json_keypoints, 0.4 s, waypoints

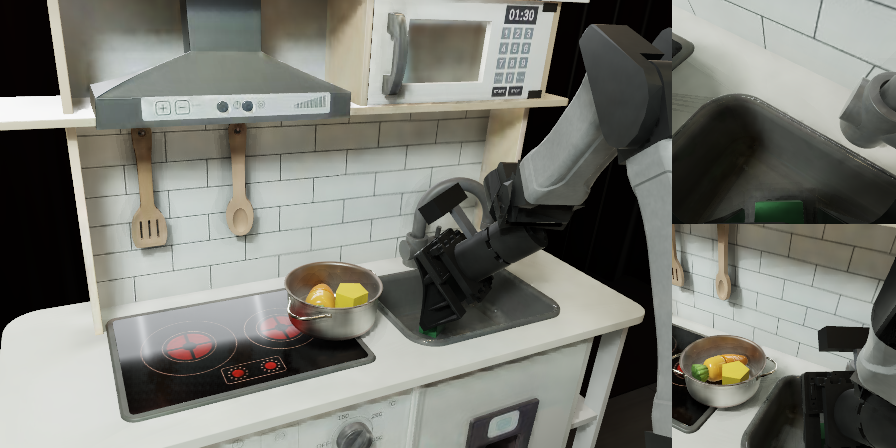R 460 -106 -33, 60 39 -69, 54 -84 0, 63. Camera -113 341 394, 83 -40 -38, -42 -91 5
{"arm": {"points": [387.2, -153.3, 49.8, 437.1, -71.3, -33.3, 482.2, -140.8, -33.5]}}

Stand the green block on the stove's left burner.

{"arm": {"points": [388.3, -153.6, 50.1, 439.3, -72.4, -32.6, 483.4, -140.3, -32.4]}}
